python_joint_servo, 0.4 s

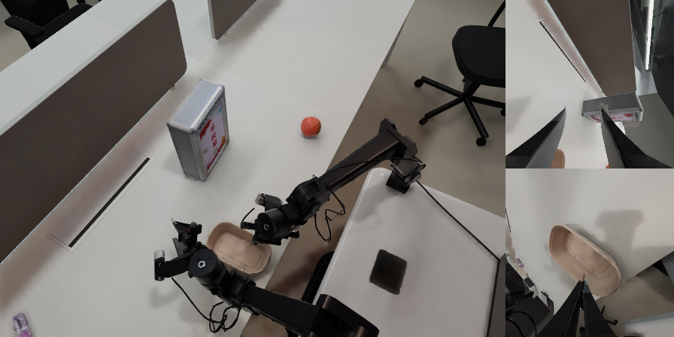R joints 65 125 109 -47 15 117, 266 159 103, 40 28 -87, -72 -49 -49, 5. L joints 2 83 37 32 15 -61, 431 277 170, 94 -22 -26, 14 -46 88, 52. Camera 104 419 956, 30 -44 -85, -83 -56 0
right.servo_j([1.128, 2.177, 1.896, -0.816, 0.253, 2.042])
right.gripper.move(0.005)
left.servo_j([0.043, 1.441, 0.637, 0.552, 0.267, -1.058])
left.gripper.move(0.052)

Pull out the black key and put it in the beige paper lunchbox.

right.servo_j([1.120, 2.285, 1.841, -0.660, 0.253, 2.036])
right.gripper.move(0.000)
left.gripper.move(0.053)
